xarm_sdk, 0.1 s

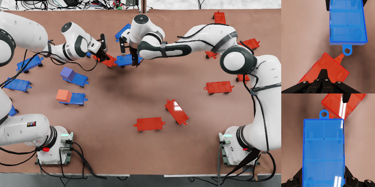R 498 84 70, -3 19 -98, 98 18 1, 72. L 518 251 60, 5 -40 -91, -99 -16 1, 0. Camera -93 17 1041, 34 1 -94, 0 -100 -1
right.set_servo_cartesian([498.3, 83.7, 69.7, 179.5, -11.1, 100.3])
right.set_gripper_position(687)
left.set_servo_cartesian([518.2, 251.0, 59.7, 179.1, -23.8, -80.7])
left.set_gripper_position(0)

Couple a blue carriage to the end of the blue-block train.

right.set_servo_cartesian([499.1, 87.4, 65.7, 180.3, -11.8, 98.6])
right.set_gripper_position(308)
left.set_servo_cartesian([518.3, 251.0, 50.7, 178.8, -23.7, -80.3])
left.set_gripper_position(4)
